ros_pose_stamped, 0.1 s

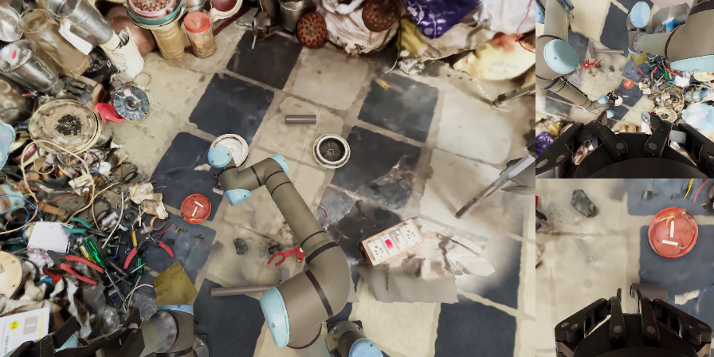R 648 106 90, 0 0 -100, 43 90 0, 30. L 258 225 724, 47 2 -88, -3 100 1, 87. Camera 320 -19 1151, 31 -3 -95, -7 -100 0
right_pose: {position: {x: 0.6481, y: 0.1059, z: 0.0896}, orientation: {x: 0.219, y: 0.976, z: 0.001, w: 0.000}}
right_gripper: {position: 0.0304}
left_pose: {position: {x: 0.2577, y: 0.2253, z: 0.7245}, orientation: {x: -0.012, y: 0.970, z: 0.007, w: 0.243}}
left_gripper: {position: 0.0870}

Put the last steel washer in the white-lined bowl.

right_pose: {position: {x: 0.6813, y: 0.0057, z: 0.0630}, orientation: {x: 0.218, y: 0.976, z: 0.001, w: 0.001}}
right_gripper: {position: 0.0306}
